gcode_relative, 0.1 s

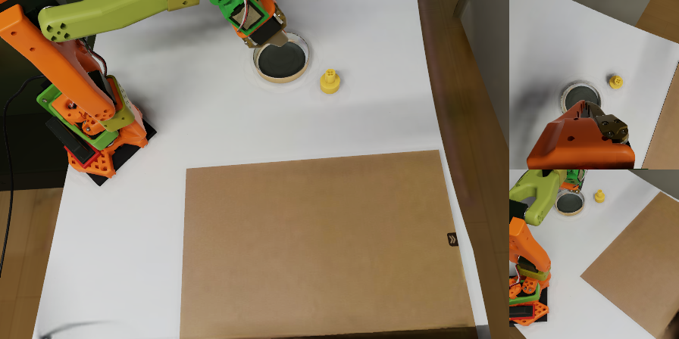R 226 -97 64, 39 -15 -91, -39 -92 -1, 0. Camera 5 -337 476, 18 35 -92, 69 -71 -14

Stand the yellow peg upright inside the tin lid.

G91 G1 X3.9 Y-10.3 Z0.7 A-0.2 B-0.5 C-1.8 S25.0
